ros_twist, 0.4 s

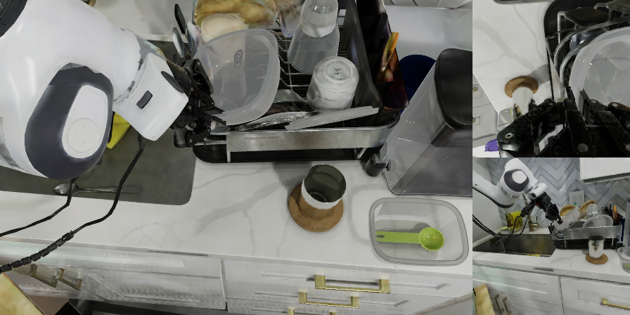R 564 -18 414, 48 -27 -83, 78 56 28, 11. Camera 313 -261 963, 35 29 -89, 64 -77 1

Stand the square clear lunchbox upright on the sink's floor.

twist: {linear: {x: -0.013, y: 0.010, z: 0.030}, angular: {x: 0.00, y: 0.00, z: 0.00}}
gripper: {position: 0.000}
